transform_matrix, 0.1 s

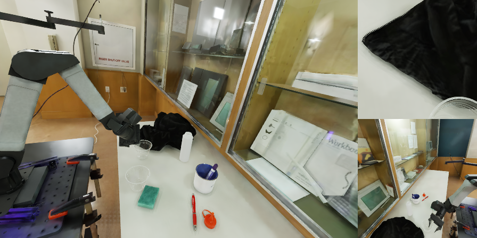R 383 173 69, 38 64 -67, 92 -33 20, 49. Camera 283 -463 527, 43 80 -41, 90 -42 13
matrix: 0.092 0.921 0.378 0.383 0.689 -0.333 0.644 0.173 0.719 0.201 -0.665 0.069; gripper: 0.049

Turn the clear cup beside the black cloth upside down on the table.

matrix: 0.085 0.910 0.406 0.391 0.689 -0.348 0.635 0.171 0.719 0.226 -0.657 0.072
